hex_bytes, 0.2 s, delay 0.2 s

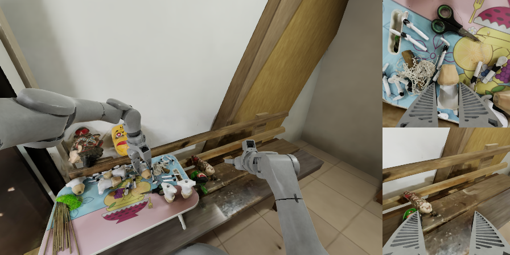R 248 574 628, 0 65 76, 100 1 -1, 119. L -253 608 601, 1 100 8, -74 6 -68, 52. Base. Camera 640, 0 50 86, 100 0 0

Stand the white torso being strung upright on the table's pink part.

80080080080080080002E80E7FA8248008008009AD800800800
